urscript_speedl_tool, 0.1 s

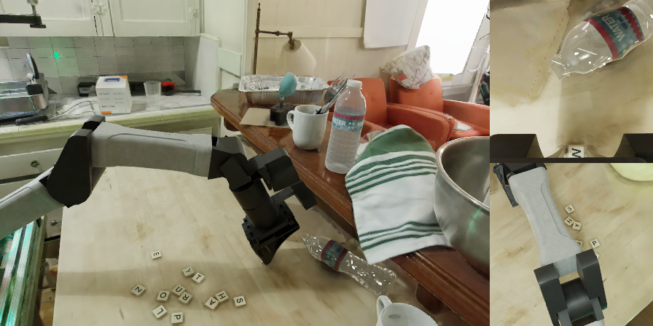R 57 468 479, 46 88 12, 26 -1 -97, 28. Camera 482, 2 46 89, 100 -4 0

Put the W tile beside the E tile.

speedl(in_tool([0.000, 0.000, 0.000, 0.00, 0.00, 0.00]), a=5)
rq_move(162)
